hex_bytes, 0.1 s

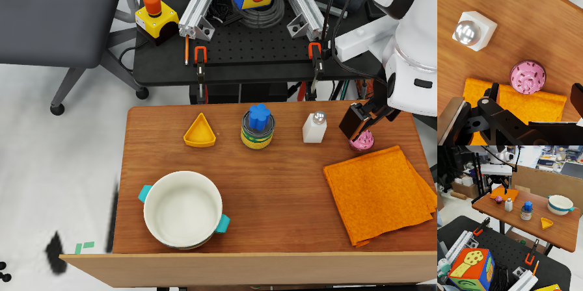R 269 571 331, 1 100 2, 88 -2 47, 80. Camera 645, -1 89 46, 100 2 0

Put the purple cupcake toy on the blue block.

8048018028008008001BE
